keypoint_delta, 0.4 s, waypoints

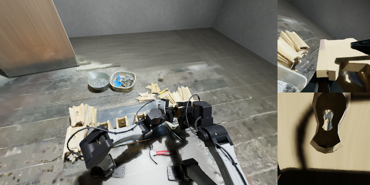R 236 557 361, -17 59 79, 15 80 -58, 97. L 224 584 396, 82 3 58, 48 -58 -66, 11. Camera 862, 1 75 67, 100 -2 0

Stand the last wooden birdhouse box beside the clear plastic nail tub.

R512480468488504498496507489 L501490500495496505507482491
